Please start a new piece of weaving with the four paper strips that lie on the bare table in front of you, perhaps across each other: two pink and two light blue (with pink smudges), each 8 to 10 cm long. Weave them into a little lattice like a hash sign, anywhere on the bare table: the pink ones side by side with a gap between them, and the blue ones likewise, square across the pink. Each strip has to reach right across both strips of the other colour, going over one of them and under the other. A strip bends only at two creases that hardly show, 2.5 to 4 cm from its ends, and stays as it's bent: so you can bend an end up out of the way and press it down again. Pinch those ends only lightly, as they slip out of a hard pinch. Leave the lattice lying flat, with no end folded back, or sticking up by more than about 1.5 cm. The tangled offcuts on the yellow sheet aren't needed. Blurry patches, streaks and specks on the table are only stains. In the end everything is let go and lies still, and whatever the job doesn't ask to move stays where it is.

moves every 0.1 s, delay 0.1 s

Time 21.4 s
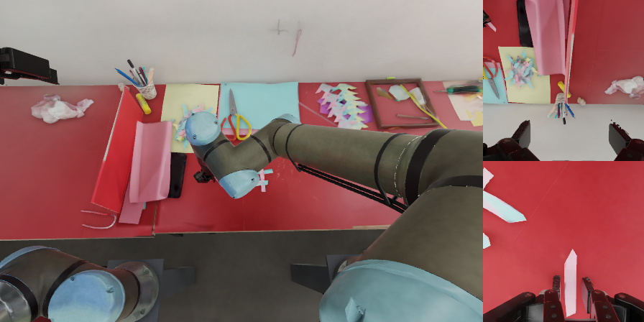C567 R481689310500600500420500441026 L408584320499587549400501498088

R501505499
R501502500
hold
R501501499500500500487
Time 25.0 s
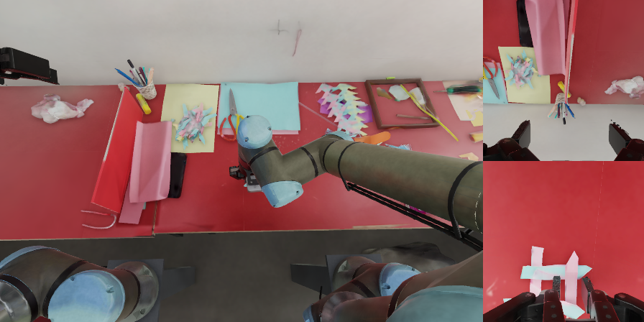C567 R509690308500600500400500491026 L408584320499587549400501498088

hold
R501494500
R501488500
R507483503
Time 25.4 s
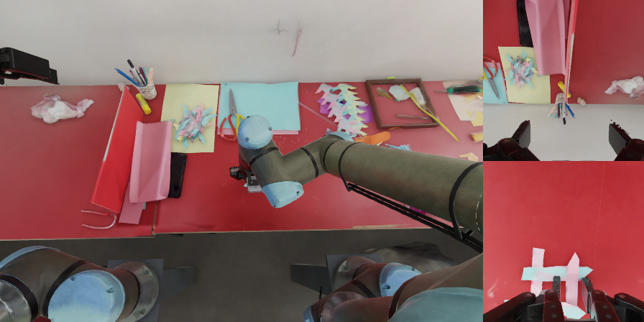C567 R509688308500600500400500491026 L408584320499587549400501498088

R511483505
R512488512
R508493517
R504500518
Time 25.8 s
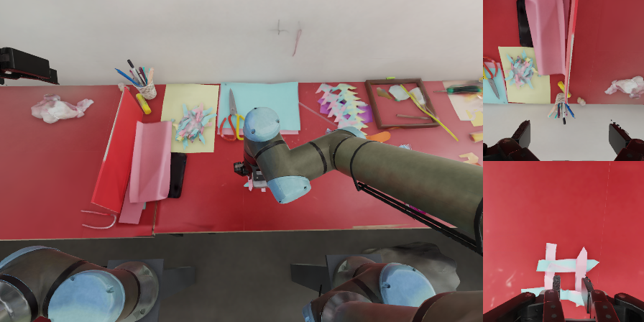C567 R513683311500600500400500491026 L408584320499587549400501498088

R501503514
R499503507
R499501504
hold
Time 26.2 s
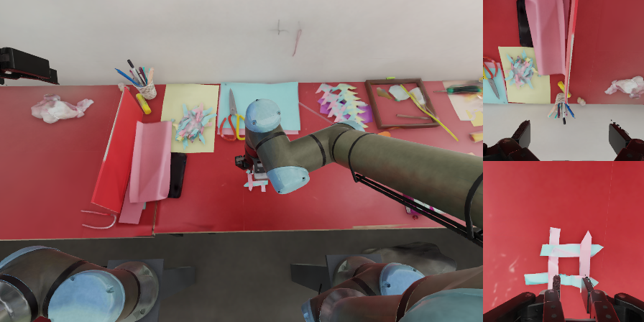C567 R513684315500600500400500491026 L408584320499587549400501498088

hold
R499504500
R498508500
R496511499
R496512498
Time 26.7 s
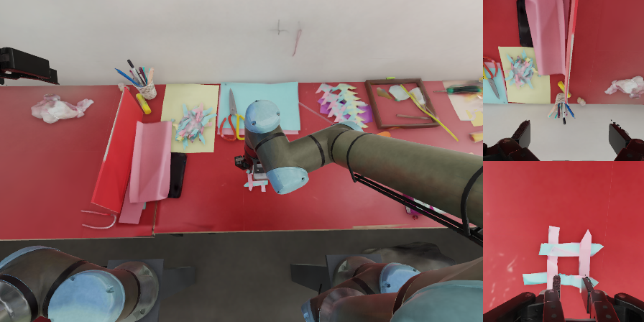C567 R513686315500600500400500491026 L408584320499587549400501498088

R496510499
R498508499
R498505499
R499504499
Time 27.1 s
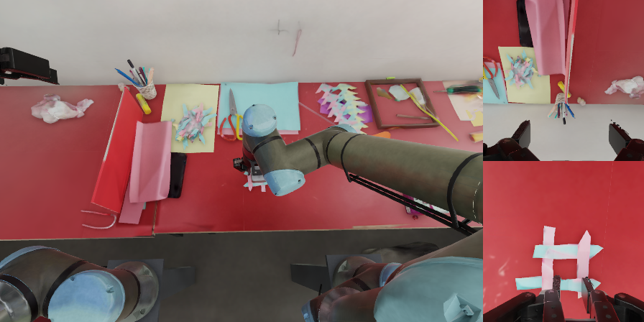C567 R512689315500600500400500491026 L408584320499587549400501498088

R499503499
R500502499
hold
hold
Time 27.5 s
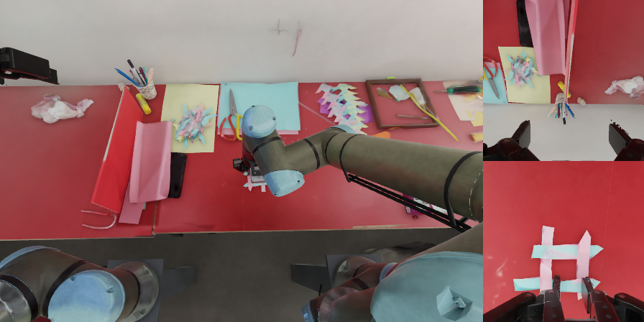C567 R511689315500600500400500491026 L408584320499587549400501498088

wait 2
R500494499
R500488500
R501474504500499500540
R502465510501499500540
R505459516501500500540
